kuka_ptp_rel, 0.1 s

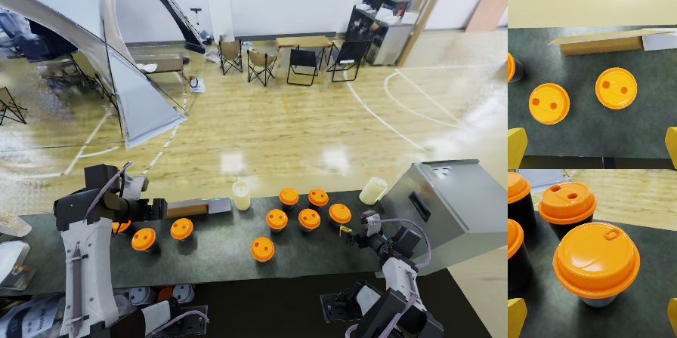R joints -46 55 18 -10 -54 -39, 250 -373 107, 86 28 -42, 29 -96 -4, 94. L joints 14 76 96 -84 6 12, 269 358 297, 45 0 -89, 1 -100 0, 94. Camera -61 28 850, 65 -3 -76, -7 -100 -2

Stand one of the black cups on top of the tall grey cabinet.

R: PTP_REL {A1 0.06, A2 -0.05, A3 -0.12, A4 0.30, A5 -0.01, A6 0.05}
